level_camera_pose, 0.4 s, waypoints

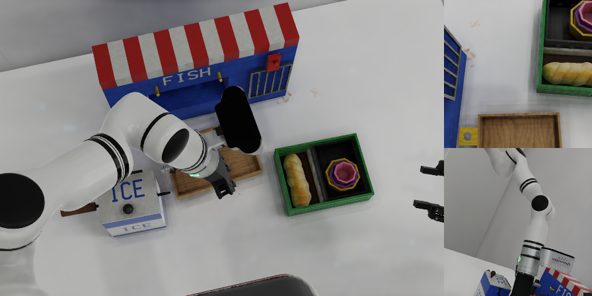R 277 760 205, -98 2 18, 15 -45 88, 40. L 8 962 279, 27 96 9, 31 0 -95, 22. Camera 1032, 0 95 33, 100 0 0
R569690301402502518515455588040 L502740320527596509531500405022

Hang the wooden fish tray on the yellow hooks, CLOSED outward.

L498742319525597508531500405021
